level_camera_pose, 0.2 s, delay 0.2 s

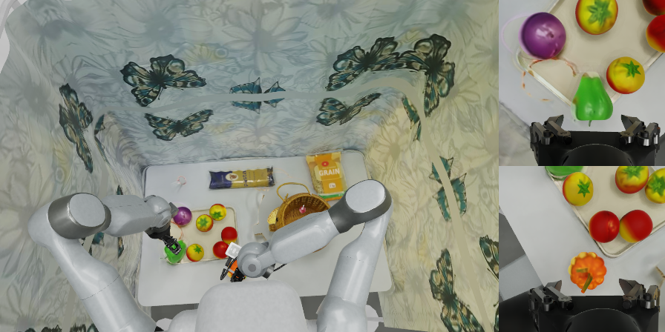R -60 1250 152, -18 98 4, 44 4 90, 88. L -333 1272 232, -4 98 -17, 75 -8 -65, 89. Camera 1386, -2 91 41, 100 2 0
R485813288482598504544504590088 L417818308496598483575492435089

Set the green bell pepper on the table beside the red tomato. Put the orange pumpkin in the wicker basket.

R483828288482598503544505590089 L417827306496598483575492435089
